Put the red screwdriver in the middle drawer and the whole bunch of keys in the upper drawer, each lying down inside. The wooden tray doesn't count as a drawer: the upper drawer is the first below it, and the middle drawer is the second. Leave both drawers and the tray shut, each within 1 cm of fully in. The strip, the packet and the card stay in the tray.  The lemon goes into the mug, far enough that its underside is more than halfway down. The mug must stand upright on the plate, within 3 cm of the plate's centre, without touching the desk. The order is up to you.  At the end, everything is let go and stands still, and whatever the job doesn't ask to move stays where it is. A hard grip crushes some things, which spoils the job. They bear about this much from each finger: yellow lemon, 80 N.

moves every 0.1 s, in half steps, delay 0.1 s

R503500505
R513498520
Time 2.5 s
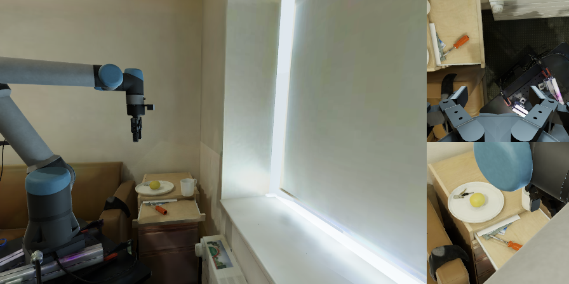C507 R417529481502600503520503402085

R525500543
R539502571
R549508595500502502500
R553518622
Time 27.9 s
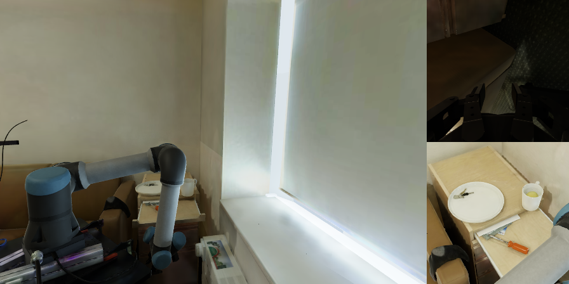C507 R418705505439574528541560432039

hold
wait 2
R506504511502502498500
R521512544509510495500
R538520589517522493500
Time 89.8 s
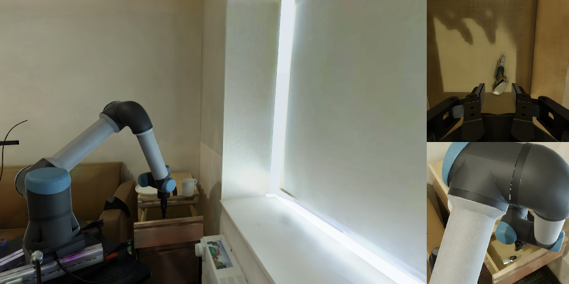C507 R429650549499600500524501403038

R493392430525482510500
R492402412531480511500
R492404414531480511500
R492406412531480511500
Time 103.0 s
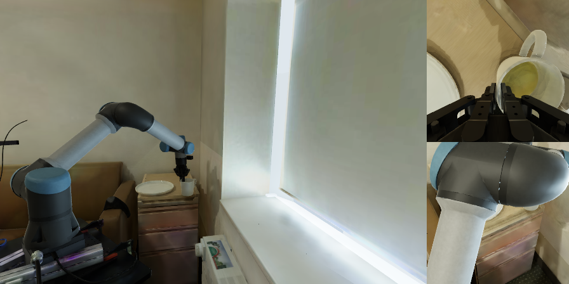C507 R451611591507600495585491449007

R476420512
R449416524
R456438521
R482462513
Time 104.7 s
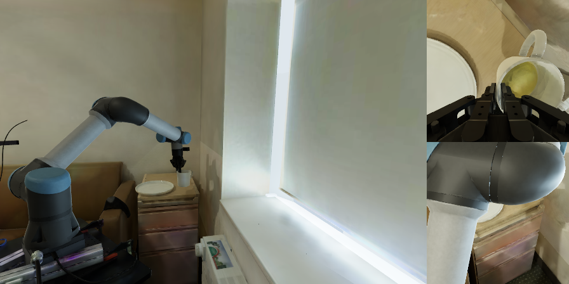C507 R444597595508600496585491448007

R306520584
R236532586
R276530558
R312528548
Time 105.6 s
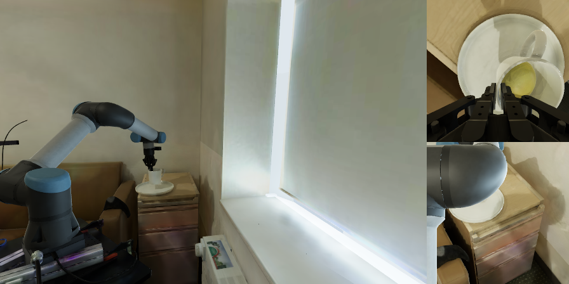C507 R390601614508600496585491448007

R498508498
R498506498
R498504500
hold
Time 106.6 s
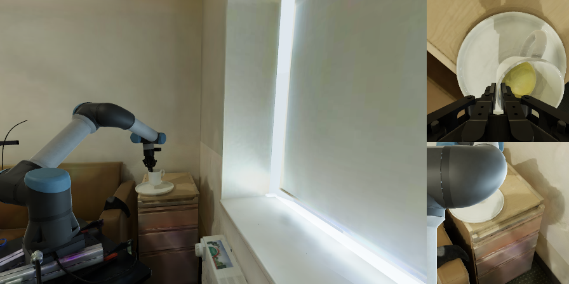C507 R390602613508600496585491448007

R500534498
R502528500
R502520500
R502516500
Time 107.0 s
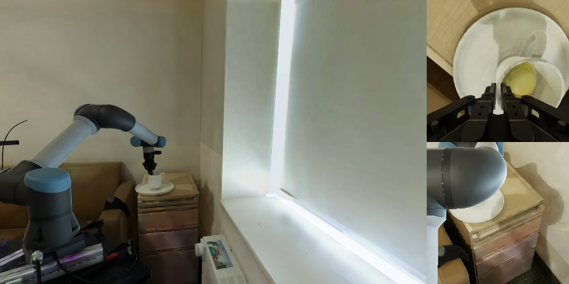C507 R390608613508600496585491448007

R500510500500500500519
R500506498500500500519
R502502498500500500519
R502500498500500500508
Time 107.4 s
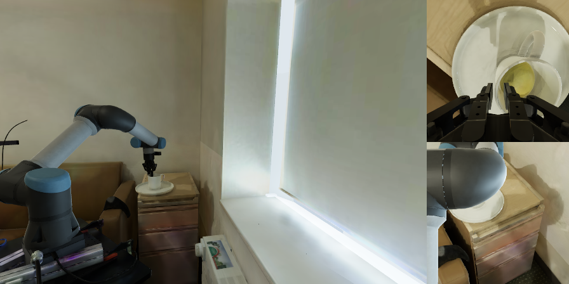C507 R390610613508600496585491448022

hold
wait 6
R500482502
R498464502
R499432494
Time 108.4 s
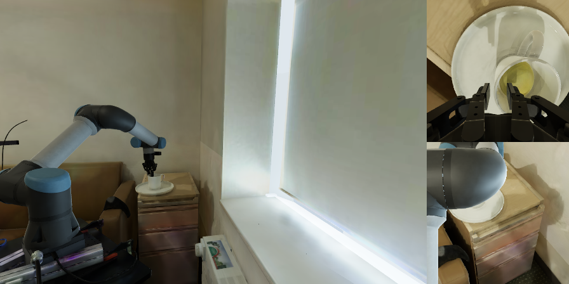C507 R390610613508600496585491448025

R500412486
R505400472500500500540
R510404465500500500540
R513406458500500500540
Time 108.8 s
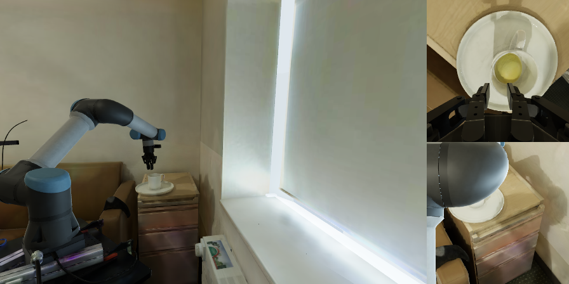C507 R391594610507600495585491449033

R513408458500500500540
R508440473500500500533
R504474488500500500520
R500500500500500500507
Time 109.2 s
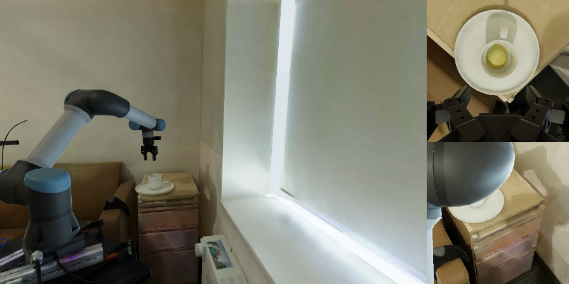C507 R393580604507600495585491449081

hold
hold
hold
hold
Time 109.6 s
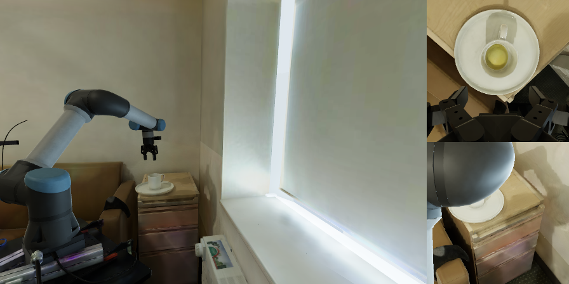C507 R393580603507600495585491449085

hold
hold
hold
hold
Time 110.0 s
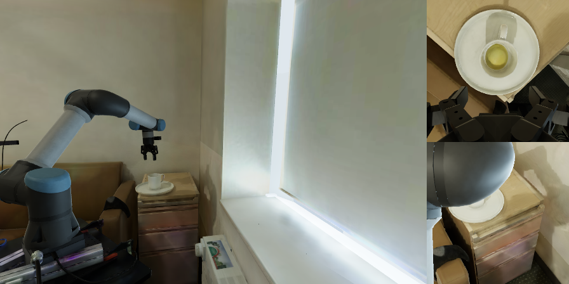C507 R393580603507600495585491449085

hold
hold
hold
hold
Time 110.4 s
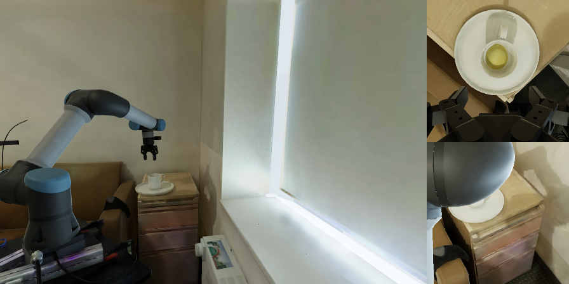C507 R393580603507600495585491449085

done
